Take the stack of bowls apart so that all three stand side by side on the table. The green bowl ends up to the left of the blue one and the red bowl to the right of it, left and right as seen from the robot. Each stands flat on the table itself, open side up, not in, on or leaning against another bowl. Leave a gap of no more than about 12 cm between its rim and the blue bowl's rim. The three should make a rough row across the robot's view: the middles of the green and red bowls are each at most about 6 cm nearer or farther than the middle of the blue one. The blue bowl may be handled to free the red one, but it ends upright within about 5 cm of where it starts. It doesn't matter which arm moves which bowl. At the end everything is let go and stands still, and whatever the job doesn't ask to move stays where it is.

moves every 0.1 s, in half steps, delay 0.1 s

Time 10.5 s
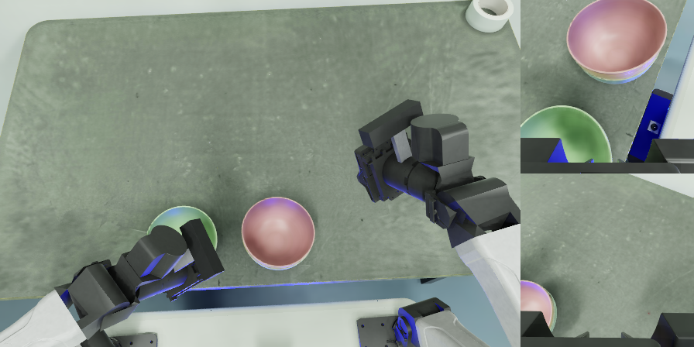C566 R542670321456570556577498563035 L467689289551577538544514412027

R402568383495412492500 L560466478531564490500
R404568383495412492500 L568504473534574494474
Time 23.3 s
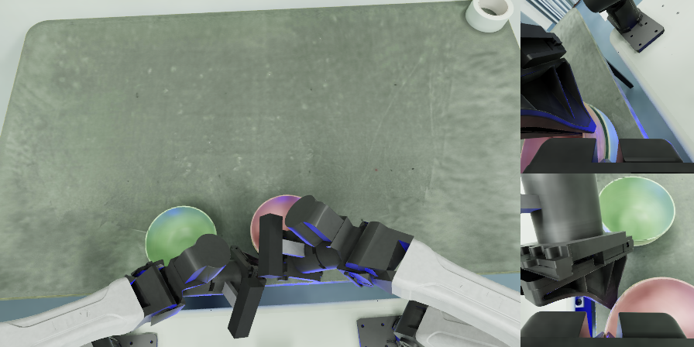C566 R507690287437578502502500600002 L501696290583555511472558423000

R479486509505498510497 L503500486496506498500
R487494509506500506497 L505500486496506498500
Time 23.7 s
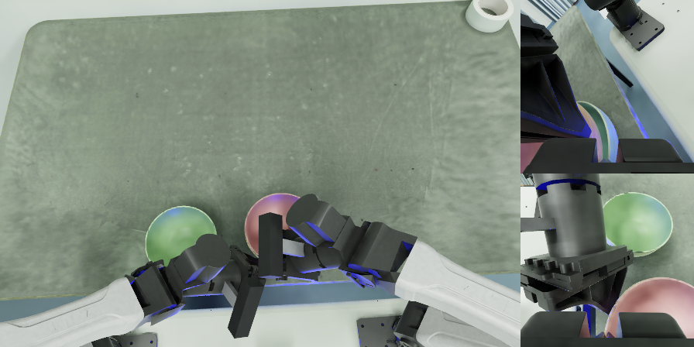C566 R505688287434576501501499600002 L500696290583555511472557423000

R495500508 L505500488
R497500508 L503500490
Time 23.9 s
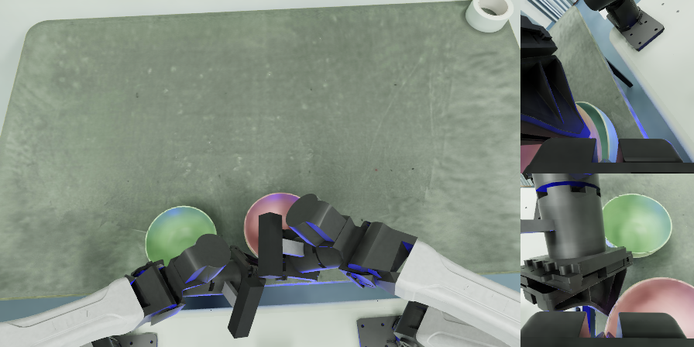C566 R504687288433574502501498600002 L501696290583555510472557423000

R504504504 L503500492
R508508503 L500500494
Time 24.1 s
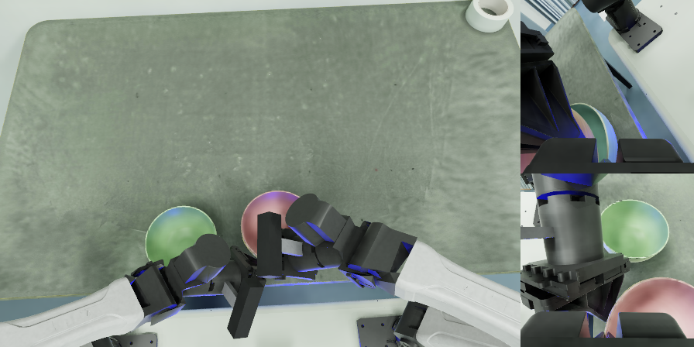C566 R504687288432573502501497600002 L501696289583554509471557423000

R510508501500502494497
R510510501498502494497
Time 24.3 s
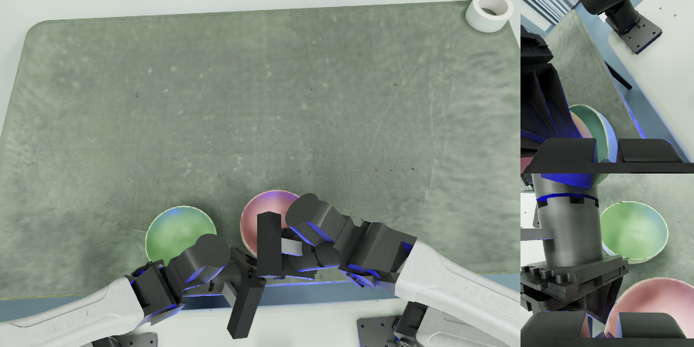C566 R503687288432573502501497600002 L501696289584554509471557423000

R510508501498502494497
R510508501498502494497
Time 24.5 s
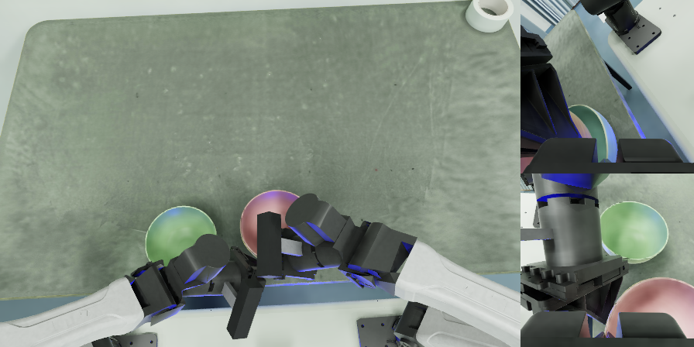C566 R503687288432573502500497600002 L501696289583554509471557423000

R510508501498502494497
R510508501
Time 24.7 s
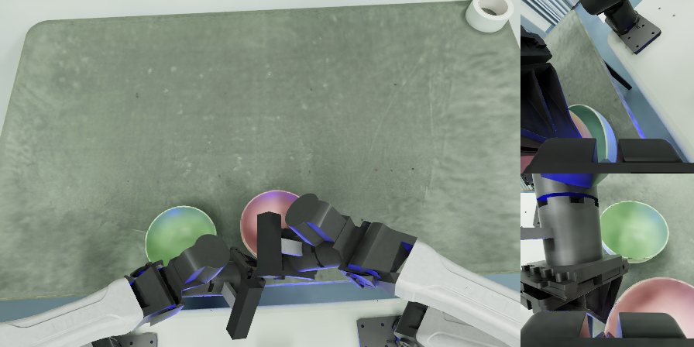C566 R504687288432574502501497600002 L501696289584554509471557423000

R508506503
R504504502
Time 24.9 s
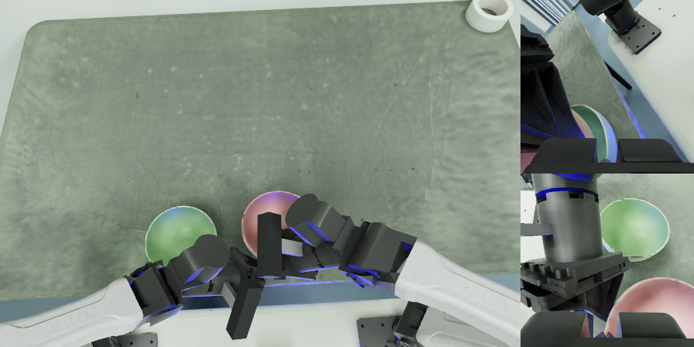C566 R504687288433574502501498600002 L501696289584554509471557423000

R502504502
hold
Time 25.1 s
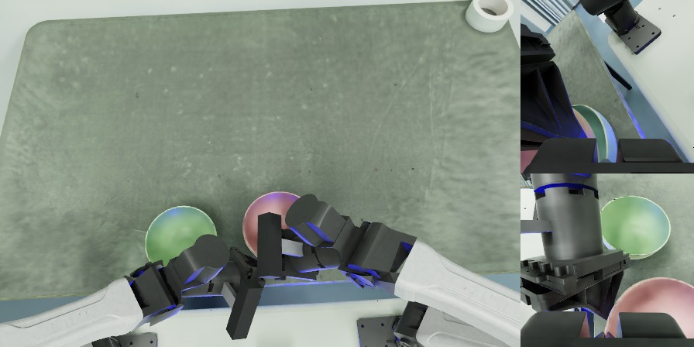C566 R505688288434575502501498600002 L501696289584554509471557423000

hold
hold
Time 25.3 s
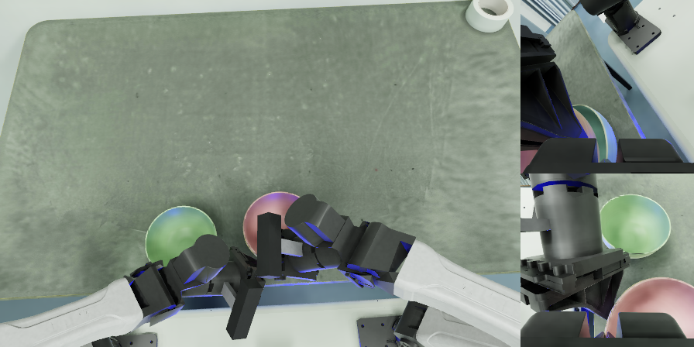C566 R505688288434575502501498600002 L501696289584554509471557423000

hold
R502480502 L486488497
R506462502 L474474494
R540448507504512500497 L451450486
